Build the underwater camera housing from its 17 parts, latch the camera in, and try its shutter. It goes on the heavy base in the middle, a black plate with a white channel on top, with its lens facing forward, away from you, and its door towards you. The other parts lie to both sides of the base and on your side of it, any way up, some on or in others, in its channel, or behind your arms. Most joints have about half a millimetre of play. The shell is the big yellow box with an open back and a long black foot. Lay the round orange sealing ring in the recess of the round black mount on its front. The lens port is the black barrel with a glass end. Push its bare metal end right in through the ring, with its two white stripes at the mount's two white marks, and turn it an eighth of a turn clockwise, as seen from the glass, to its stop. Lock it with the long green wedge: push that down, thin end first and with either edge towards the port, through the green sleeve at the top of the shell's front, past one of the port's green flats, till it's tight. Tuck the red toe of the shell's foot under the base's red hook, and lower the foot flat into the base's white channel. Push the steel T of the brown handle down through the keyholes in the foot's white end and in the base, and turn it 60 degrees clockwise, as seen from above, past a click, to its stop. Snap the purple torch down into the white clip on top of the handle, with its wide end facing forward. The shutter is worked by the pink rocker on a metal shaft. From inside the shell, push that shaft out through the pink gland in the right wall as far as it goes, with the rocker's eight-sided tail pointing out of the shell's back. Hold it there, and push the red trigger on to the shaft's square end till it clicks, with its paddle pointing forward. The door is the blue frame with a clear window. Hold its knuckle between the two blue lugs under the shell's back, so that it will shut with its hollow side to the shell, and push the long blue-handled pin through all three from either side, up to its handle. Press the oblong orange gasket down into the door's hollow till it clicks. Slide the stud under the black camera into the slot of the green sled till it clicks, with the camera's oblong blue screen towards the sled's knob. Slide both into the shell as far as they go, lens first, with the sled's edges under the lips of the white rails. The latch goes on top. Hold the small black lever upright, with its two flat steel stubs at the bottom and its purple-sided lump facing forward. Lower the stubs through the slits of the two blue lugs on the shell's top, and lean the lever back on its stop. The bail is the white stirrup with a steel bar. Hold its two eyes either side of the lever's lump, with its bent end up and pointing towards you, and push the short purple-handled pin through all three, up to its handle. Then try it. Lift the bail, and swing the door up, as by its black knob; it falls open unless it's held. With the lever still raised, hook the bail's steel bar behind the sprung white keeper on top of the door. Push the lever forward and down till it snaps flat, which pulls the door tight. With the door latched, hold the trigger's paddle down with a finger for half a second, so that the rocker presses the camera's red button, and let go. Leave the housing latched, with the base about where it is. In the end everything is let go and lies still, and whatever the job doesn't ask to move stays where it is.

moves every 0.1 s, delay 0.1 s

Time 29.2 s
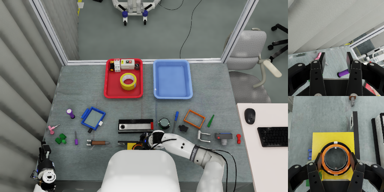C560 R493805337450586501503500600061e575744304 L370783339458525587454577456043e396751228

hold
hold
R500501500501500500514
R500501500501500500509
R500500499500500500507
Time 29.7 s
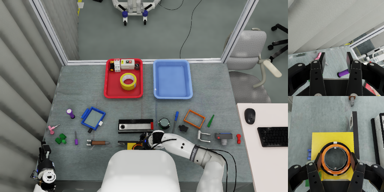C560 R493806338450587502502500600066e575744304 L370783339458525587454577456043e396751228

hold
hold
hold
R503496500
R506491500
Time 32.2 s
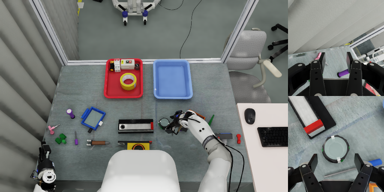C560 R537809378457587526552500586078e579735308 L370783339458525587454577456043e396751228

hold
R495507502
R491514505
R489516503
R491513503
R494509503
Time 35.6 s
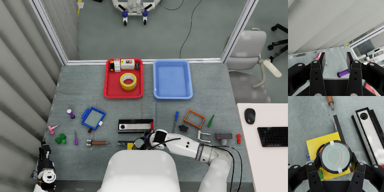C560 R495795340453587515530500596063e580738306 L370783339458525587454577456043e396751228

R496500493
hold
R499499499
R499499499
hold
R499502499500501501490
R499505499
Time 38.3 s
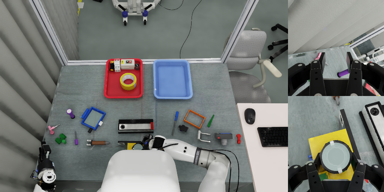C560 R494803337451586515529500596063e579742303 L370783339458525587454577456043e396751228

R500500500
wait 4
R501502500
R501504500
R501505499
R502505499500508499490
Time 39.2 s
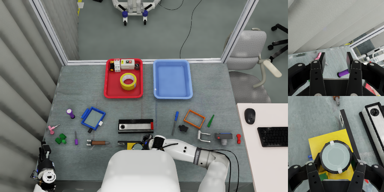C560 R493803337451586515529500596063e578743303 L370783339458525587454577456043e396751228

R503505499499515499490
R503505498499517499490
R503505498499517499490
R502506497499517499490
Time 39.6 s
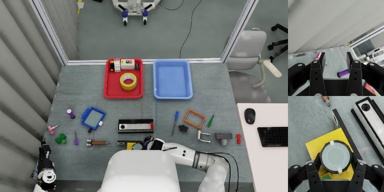C560 R493803338455586524547500588063e578746300 L370783339458525587454577456043e396751228

R502506497499517499490
R503505497499517499490
R503504497499517499490
R503505497499516499490
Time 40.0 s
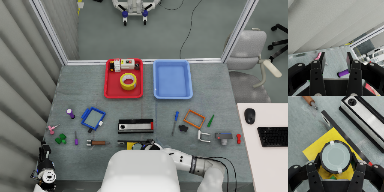C560 R493803338463586535568500573063e574751297 L370783339458525587454577456043e396751228

R502505497499517499490
R502506497499517499490e486516485
R502506497499517500490e485517483
R502507497498518500490
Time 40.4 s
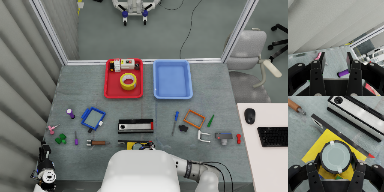C560 R494803338472586544584499554063e569755293 L370783339458525587454577456043e396751228

R502507497498517499490
R502507497499509499490e489510488
R502507496e496508489
R503507496
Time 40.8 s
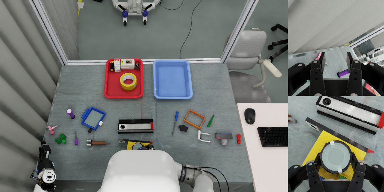C560 R494803338480585549592500539063e564759290 L370783339458525587454577456043e396751228

R503506496
R500500500500500500490
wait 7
R501495500 L514497503502505499479
R501489500 L529493506503511498479
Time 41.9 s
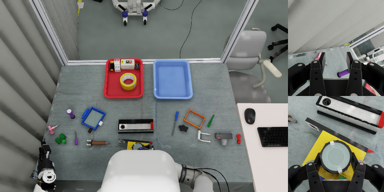C560 R494803338480585548592500538063e564760290 L371782339460525588453577457039e396750228

R500476502 L544491508504517498487
R499465504e496500501 L552488509506520499500
R509461514494504509490e504502495 L556488508506521498500
R519463518483509519490 L556487508505521498500
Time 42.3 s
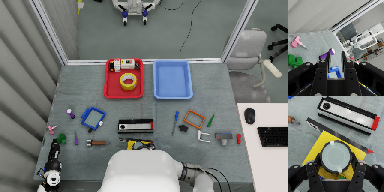C560 R495794338479587545593503538063e565758291 L390778342484518597447581476023e394749227

R529461525482510520490 L555486507505521498500
R531460525483510521490 L555485507506521498500e500503507
R531460524485510522490 L555484507507520499500e501506510
R532462523485509522490 L556483506507520498500
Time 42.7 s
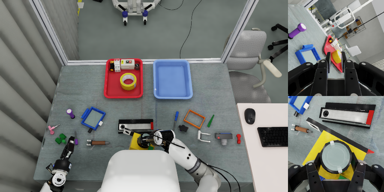C560 R505779345456587523589540520063e571756291 L413772345515510598446584499023e393749230

R532464520485509523490 L557483505506521498500
R532463519486509525490e521489502 L555483505507521498500
R532464517488508526490e523489500 L555482504508521498500
R535464519489509524490 L554482504507520499500
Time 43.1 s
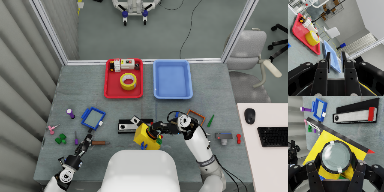C560 R517764351428569511569572498063e577754291 L438765345545500589453585524023e393751237

R527471515492507520490 L555482503507520499500
R519479510495505515490 L555481502508520499500
R509489505497503508490e514492499 L555481502508520499500
R503496502e516490500 L555480502509520499500
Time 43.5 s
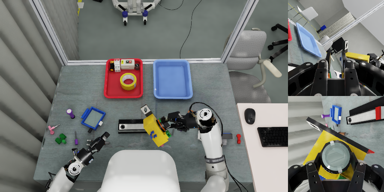C560 R526754355413549511547587484063e581752290 L461759345569491572464582545023e395756248

R503500501 L555479501509520499500
R501497502 L555479501508520499500
R500497502 L555479500508519499500
R500497502e513490501 L555478499509519499500
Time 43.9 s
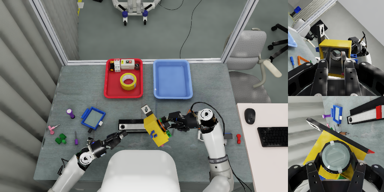C560 R527754355413549511546587483063e585750290 L484751344587484547481576562023e402760264

R500498501e516488501 L544482499507515500500
R503500501 L532485500505511500500
L517492500503506500500
R499498500 L506496501
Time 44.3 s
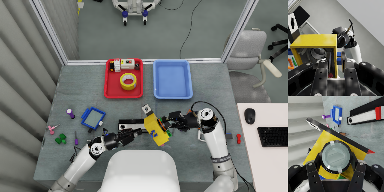C560 R527754356413549511547587483063e588748290 L500745343594481527494571571023e410762276

hold
hold
hold
hold
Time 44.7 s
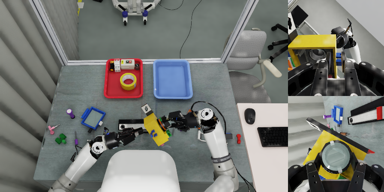C560 R527754356413548511546587483063e588748290 L500745343595481526495570571023e411762278

hold
hold
hold
L501502501500502498500
L502504503499504497500
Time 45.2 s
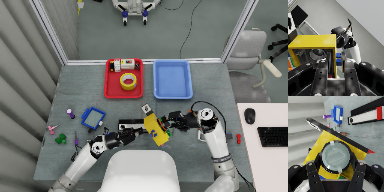C560 R527754356413548511546587483063e589747290 L501745343595480525496570571023e411762278

L510500505
L517496506
L519494505
L518494505
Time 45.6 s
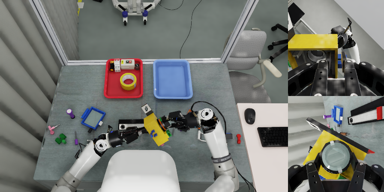C560 R527754356413548511546587483063e589747290 L505745345595479523499571571023e415762281

L514496504
L510497503
L504498502500499500478
L501499501500499500478
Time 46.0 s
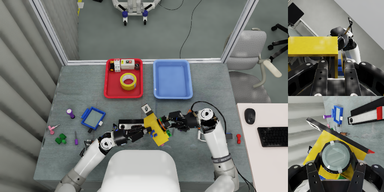C560 R527754356413548511546587483063e589747290 L510744346595479523499571571017e419763283

L500499500500500500489
L499500500500500499494
L499500500500500499494
L500499500500500500494
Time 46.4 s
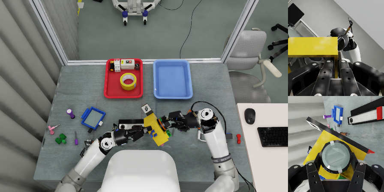C560 R527754356413548511546587483063e589747290 L511744346595478523499571571008e419763283

hold
hold
hold
hold
R500500500500500500514
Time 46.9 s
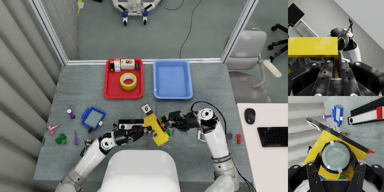C560 R527753356413548511546587483063e589747290 L511744346595479523499571571008e419763283

R500500500500500500510
R500501500500500500508
hold
hold
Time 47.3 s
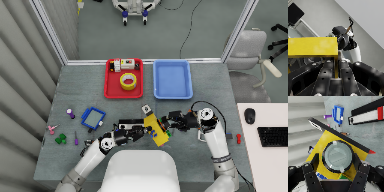C560 R527753356413548511546587484072e589747290 L511744346595479523499571571008e419763283

hold
R507498500
R513494499
R521489498
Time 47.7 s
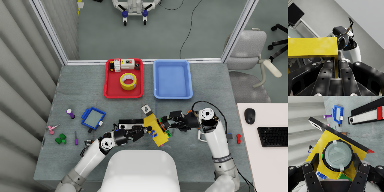C560 R529752355413548511546587483072e590746289 L511744346595479523499571571008e419763283

R526486497e523482496
R517491499e518485497
R507499501
hold
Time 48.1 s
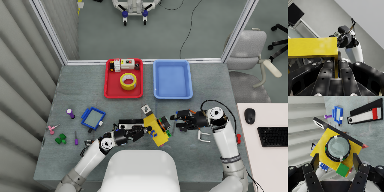C560 R536748354413548511546587483072e596742288 L511744346595479523499571571008e419763283

hold
hold
R513507500503506498500
R526514500506512496500
R541523497507518494500
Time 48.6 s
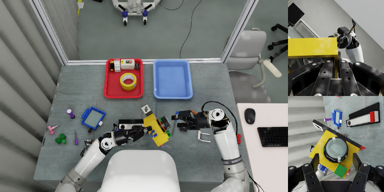C560 R539750355415549518547587484072e597743284 L511744346595479523499571571008e419763283

R550527496508522493500
R554529493508524492500
R554529492508524492500
R553528489508524491500
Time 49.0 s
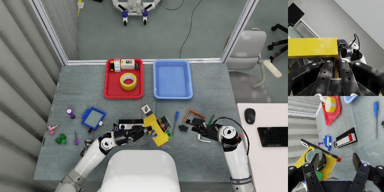C560 R560759354432553551550584480072e601747264 L511744346595479523499571571008e419763283

R553527488508525491500
R552526486508525492500
R552525484508525493500
R552523482508525493500
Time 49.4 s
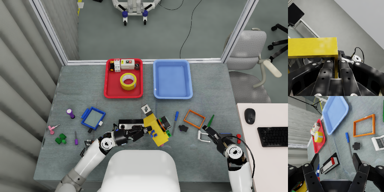C560 R583769351464551579553580472072e597752245 L511744346595479523499571571008e419763283

R552522481508526492500
R552521479509527492500
R551520478509527493500
R552520476508527493500
